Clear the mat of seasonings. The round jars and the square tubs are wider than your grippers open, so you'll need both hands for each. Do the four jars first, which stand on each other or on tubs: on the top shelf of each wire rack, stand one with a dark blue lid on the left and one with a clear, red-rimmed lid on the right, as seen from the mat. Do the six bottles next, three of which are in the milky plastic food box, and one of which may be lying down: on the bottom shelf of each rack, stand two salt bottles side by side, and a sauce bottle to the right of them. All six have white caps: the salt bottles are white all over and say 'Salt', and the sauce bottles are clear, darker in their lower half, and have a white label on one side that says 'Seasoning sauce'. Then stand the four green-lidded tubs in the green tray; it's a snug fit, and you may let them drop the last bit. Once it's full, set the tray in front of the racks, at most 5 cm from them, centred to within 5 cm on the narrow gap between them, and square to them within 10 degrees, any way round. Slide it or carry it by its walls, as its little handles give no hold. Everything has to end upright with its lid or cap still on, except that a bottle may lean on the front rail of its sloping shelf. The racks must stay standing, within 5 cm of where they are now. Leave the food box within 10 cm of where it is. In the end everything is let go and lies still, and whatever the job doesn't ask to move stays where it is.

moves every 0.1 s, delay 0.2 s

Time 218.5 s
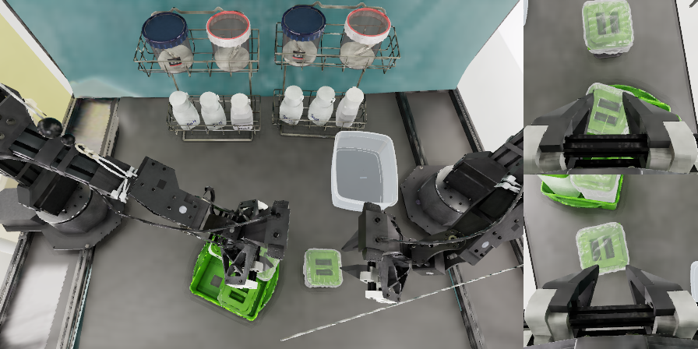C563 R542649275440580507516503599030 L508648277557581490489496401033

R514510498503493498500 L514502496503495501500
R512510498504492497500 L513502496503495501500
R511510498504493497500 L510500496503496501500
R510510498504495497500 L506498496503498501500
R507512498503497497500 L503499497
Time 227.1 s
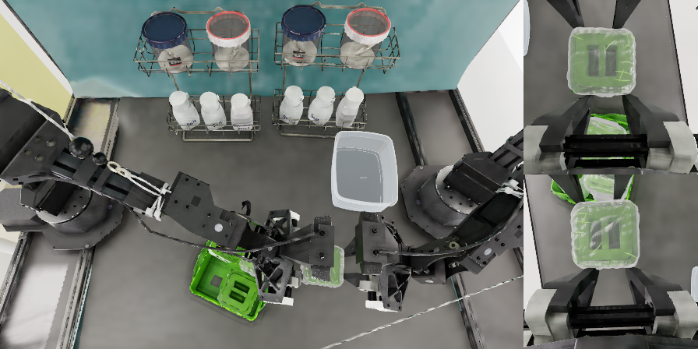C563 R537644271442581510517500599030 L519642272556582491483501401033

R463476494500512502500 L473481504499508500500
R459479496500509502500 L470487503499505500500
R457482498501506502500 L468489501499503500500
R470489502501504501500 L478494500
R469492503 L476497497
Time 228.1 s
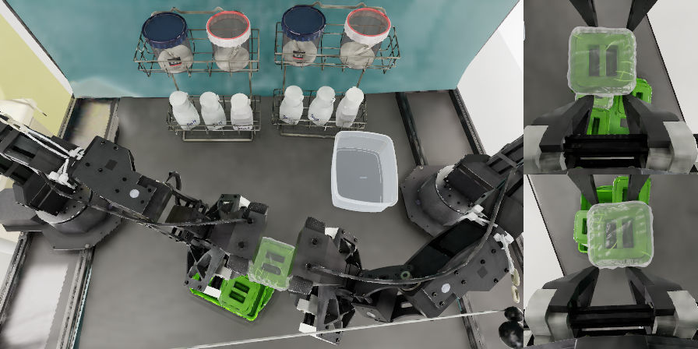C563 R512630264442580517530502595030 L495630272555582484471500404033

R467498504500499502500 L473506494501499501500
R462499504500499502500 L468507493501498501500
R468498505 L475507494
R467501506 L473510495
R461503507 L468514495
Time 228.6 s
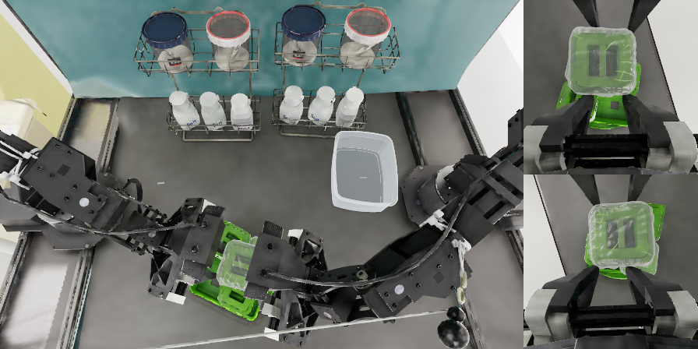C563 R499630263441579515527501596030 L482630270556581485475500403033

R469502507 L476512496
R469504507500502502500 L476516497501502500500
R464507509501504503500 L472520498501503500500
R462512510501506503500 L469525500501506501500
R463514512501508503500 L470529501501507501500
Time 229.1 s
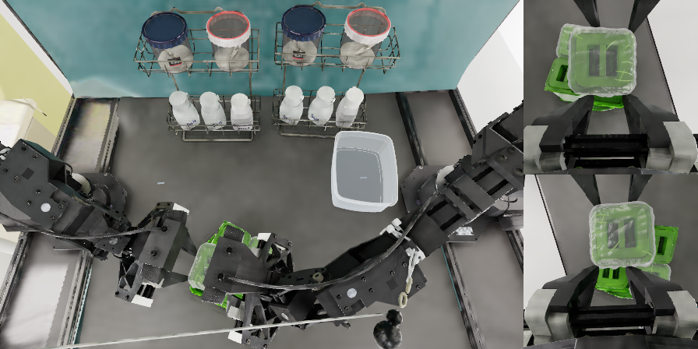C563 R485632262440579516528502596030 L469633269557581484474500403033

R470516513500509503500 L478530502501507501500
R476515514500509503500 L485528502501507501500
R486516514501507502500 L493528502501506502500
R494517516501506501500 L498528503501504503500
R497513515501504501500 L500524502501502503500
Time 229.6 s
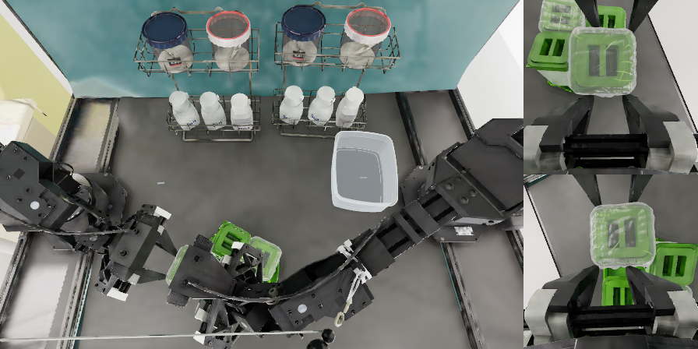C563 R475641262440577522536502593030 L459642271556580479465500407033

R501508514 L503522501501500503500
R503505513500502501500 L504521501501500503500
R504502511500501502500 L505520500
R503496511 L504518500
R502492510 L502514499
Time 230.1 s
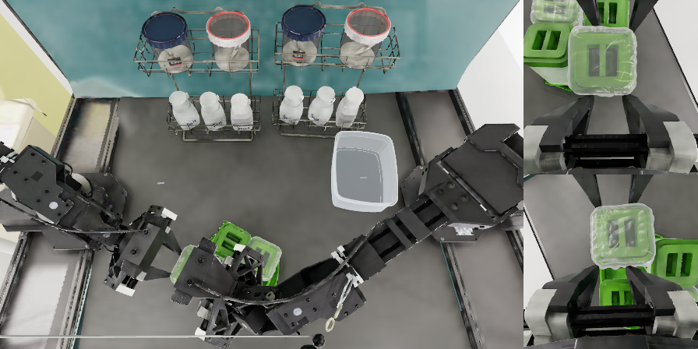C563 R476647263441577523538501592030 L460648273556580478463500407033

R500489509 L501511498
R499488509 L500509498
R499487509499501503500 L499510498501500503500
R500491509500501502500 L500508497
R500494509 L501506496501500502500
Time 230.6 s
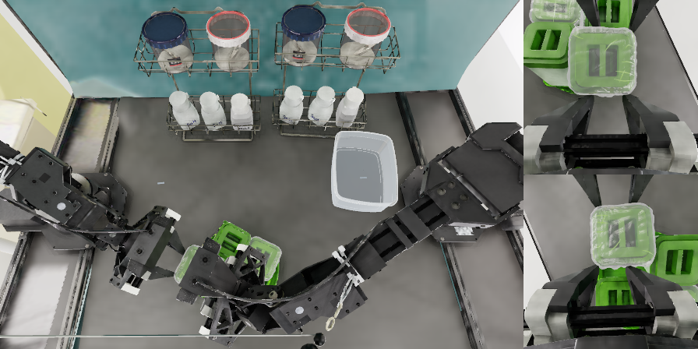C563 R477648264441577523538501593030 L461649273556580478463500407033

R500499508501502500500 L501502495
R500503508 L502500493500502500500
R500504507 L502499493
R500503508 L502500494
R500502507 L502499493
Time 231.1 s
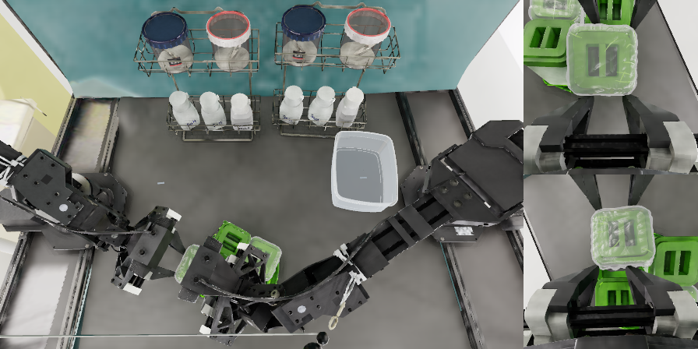C563 R477647264440576523538502593030 L461650273555581479464500407033

R500503507 L502499493
R500503507 L502500494
R500502508 L502499493
R500503508 L502499494
R500503507 L502499494
R499502507 L502498495
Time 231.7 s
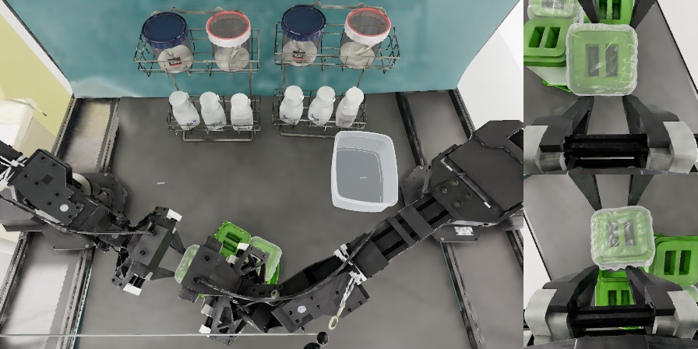C563 R477647264440576523538502592030 L461650273555581479464500407033

R499501507 L501498495
R499501507 L501498495
R499501507 L501498495
R499501507 L501498495
R499501507 L501498495
R499501507 L501498495
R499501507 L501498495
R499502507 L501498495
R499502507 L501498495
R499501507 L501498495
R499502507 L501498495
R502497503498501501500 L505499493498501500500
R504492499496502503500 L509500491496502501500
R504496499496502503500 L509501491496502501500
R503499501497502502500 L508503492496501501500
R501504503 L504506495
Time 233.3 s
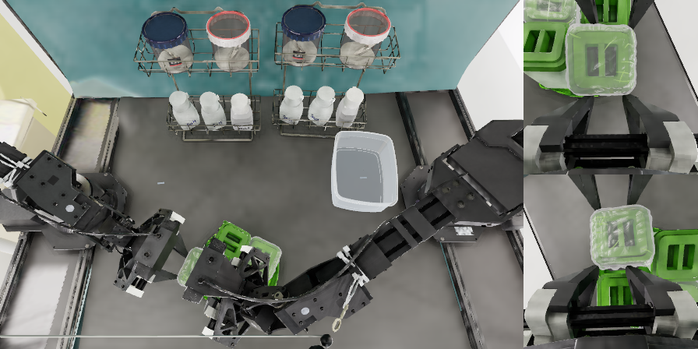C563 R479648262439576521539505592030 L463651272553581476462497408033

R500507504500501500500 L502507497499500500500
R499508506 L500507499
R498508506 L499508500
R498510506502501499500 L497509500
R498508507 L497507500
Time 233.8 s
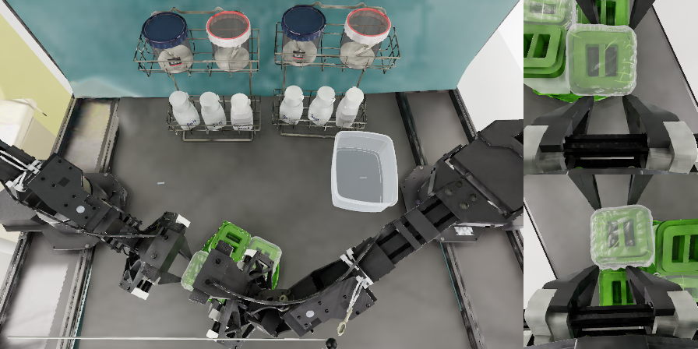C563 R480650261439576520540507591030 L464653271553581474462496408033

R498510507 L497508500501501501500
R498511506 L498510500
R498511506 L498511500
R499510506 L498508500
R499507506 L498505500
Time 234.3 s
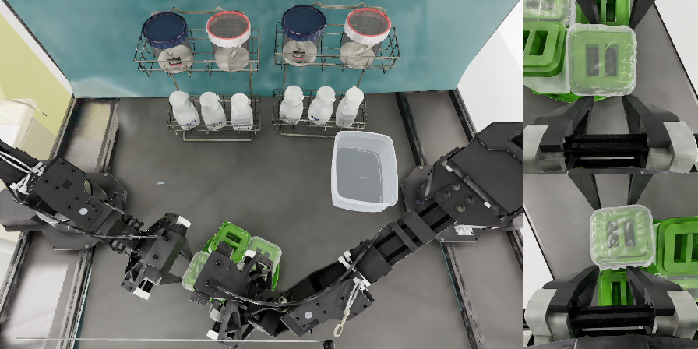C563 R479652261439577521540506591030 L464655271553581474461496408033

R499506506 L498504500
R498506507 L498504500
R499507506 L498504500
R499506506 L498504500
R499506507 L498504500
R499506507 L497504500
R498505507 L498504500
R498505506 L498504500
R498505507 L498503500
R499505506 L498502500
R499505507 L497503500
R499505506 L498502500
R498504507 L497503500
R498505507 L497504500
R498504507 L498503500
R498505507 L497504500
R499504506 L498503500
R501505503 L496504500
R502506501501500499500 L495505500501500502500
R503505499 L493503500
R504505498 L491502500
R506498496500499499500 L490501501
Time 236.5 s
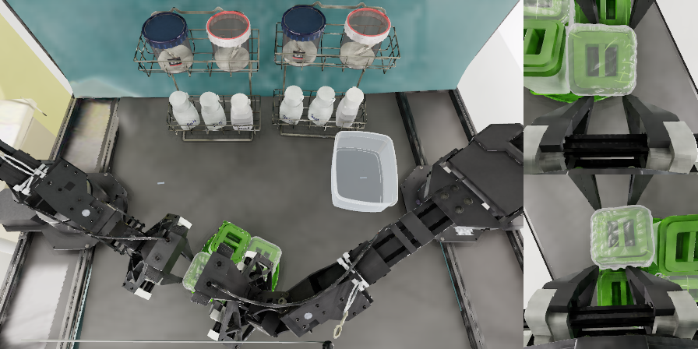C563 R479653262439576522540506592030 L464656271553581475461496408033

R509492496499500500500 L488502502500501501500
R515487493 L484500504
R518481490498500499500 L483495505500501503500
R521482491 L484494510501500504500
R523485494498499497500 L486497516501500505500
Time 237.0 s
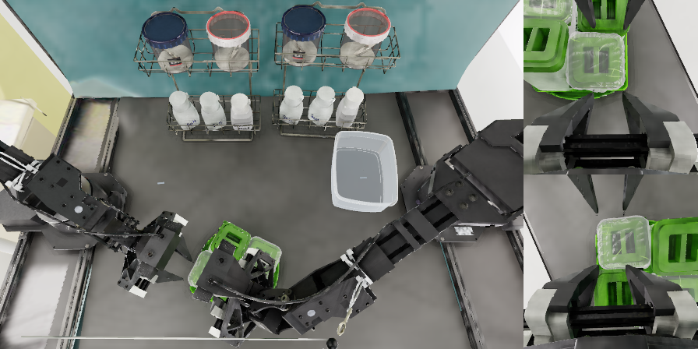C563 R481649263439576523541506591030 L462652272554580474461496408033

R528491502499498495500 L493505528502499505500
R531496510500497493500 L498514538502498505500
R526500508500498494500 L499515533502497505500
R525501514499498494500 L500516528501496504500
R527503515499497493500 L501515523501498502500
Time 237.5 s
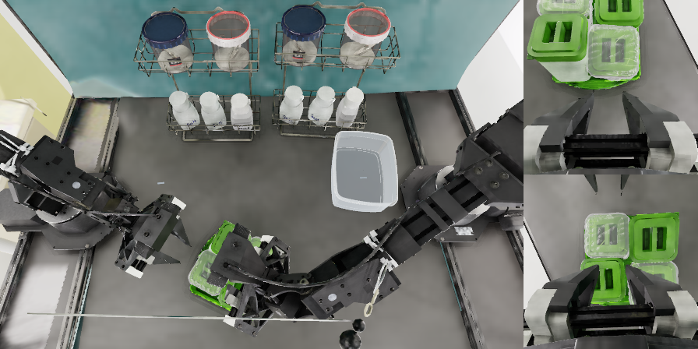C563 R488645268442578522541504591030 L461651281553581475460498408033

R526502515499498493500 L501516522501499502500
R521503509499499495500 L500515517501498502500
R517507505499498496500 L498515513500498502500
R515510503500498496500 L498516510
R512510502500498496500 L497517510499499502500
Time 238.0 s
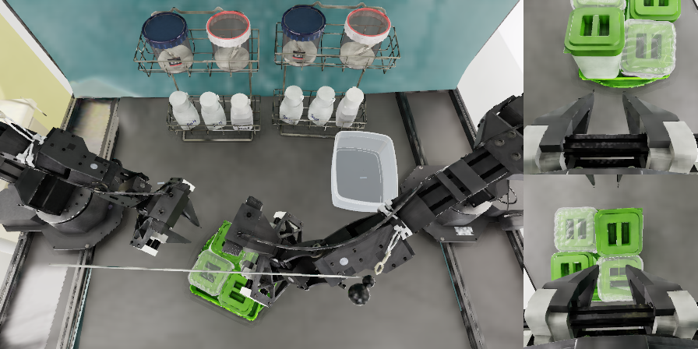C563 R495644278447582522540501592030 L465653291556580478461502408033

R510508498499498497500 L495514506499498503500
R508509495499498497500 L495513503499498503500
R506510492499498498500 L494514499499499503500
R506513491499498497500 L495516499499500503500
R506515491499498497500 L495515499499500503500
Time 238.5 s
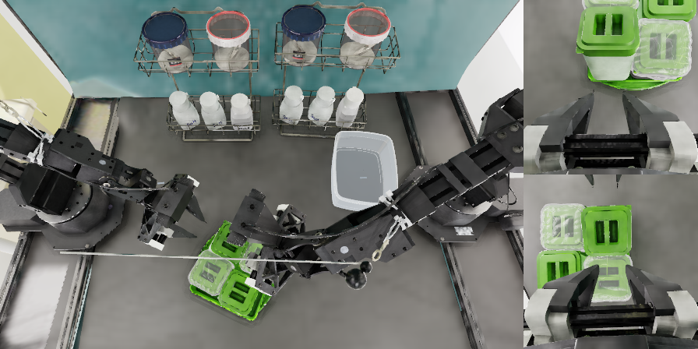C563 R496646281448582522540501592030 L467655293558579479462503408033

R505517493500499497500 L495515499499499504500
R506517492500499497500 L494513500499499504500
R506515492500499497500 L492512500499500504500
R507514491500499496500 L492510499499500504500
R507513492500499496500 L492510499499499504500
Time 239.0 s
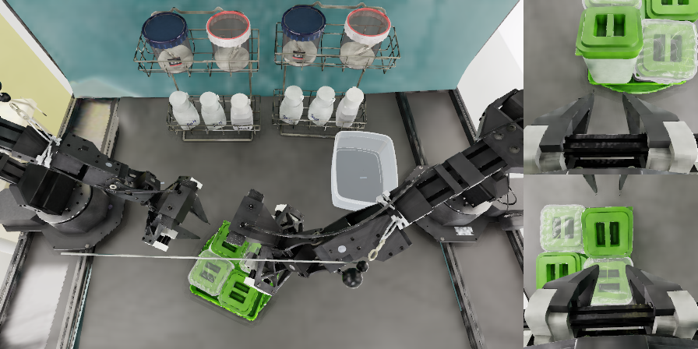C563 R496647281447582522539501592030 L468657293559578479462503408033

R508512492500499496500 L491510499499499504500
R507511491499499497500 L490510499499500504500
R507510493 L493507499499500503500
R505507493 L495505499
R503503494 L497503499
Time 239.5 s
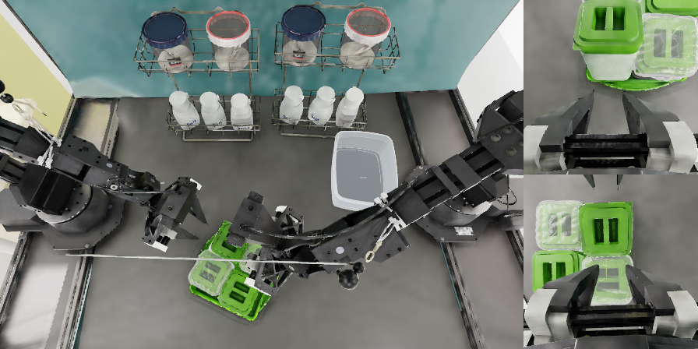C563 R496649281448583522540500592030 L467658293557579478462502407033

R501501495
R501500497
hold
hold
hold
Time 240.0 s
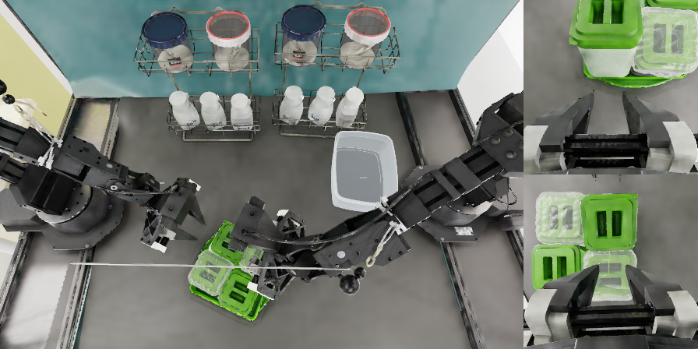C563 R497650280449584521539500592030 L466659293556580478462501407033

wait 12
R499510503501501499500 L503507499500500501500
R499520506502501497500 L505515496
R495520506501501498500 L508516495
R491515506 L510512494
R488508506 L510506494
R488507507 L512500495500501499500
R488505508 L512496496
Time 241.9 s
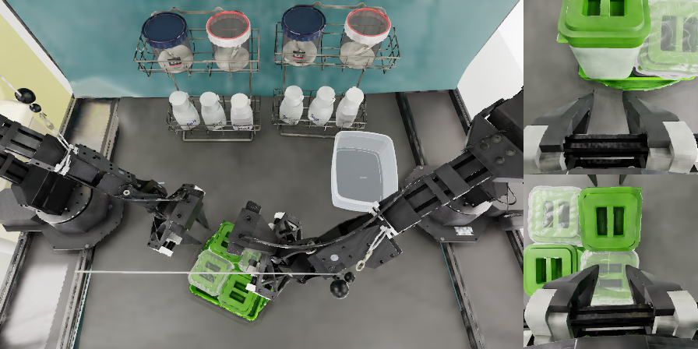C563 R496654280450584521537499593030 L468666292554581479463500407033

R490503509499502500500 L511495495
R490501511 L510496496
R489499512 L509495496
R489498512 L508496497
R489496511 L507496497
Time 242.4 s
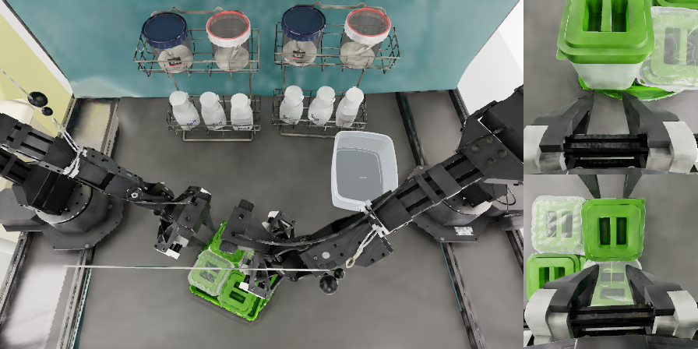C563 R493654281449584521537499593030 L471666291554581478462501407033

R490498510 L506497498499500498500
R489499511499503501500 L505497498
R493503511500503500500 L501499500499499499500
R497507507501501499500 L496502502
R499501501500500500500 L495500503
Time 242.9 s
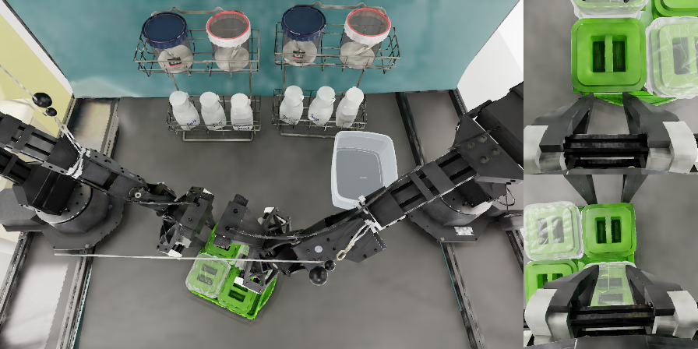C563 R491654283451584522538499592030 L472666291555581478462500407033

R501497499 L494498503
R502495498500500501500 L495496503
R502493498 L497495504
R504494497 L495496505
R506493496 L494496505
